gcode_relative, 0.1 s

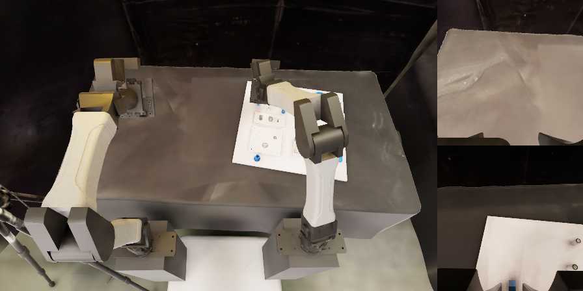R 517 -141 32, 71 -8 -70, -12 -99 -1, 27. L 333 248 212, 72 0 -69, 0 -100 0, 73. Camera -145 14 821, 51 0 -86, -1 -100 -1

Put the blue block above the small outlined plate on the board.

T1 G91 G1 X0.0 Y0.0 Z0.0 A0.0 B0.0 C0.0 S25.7
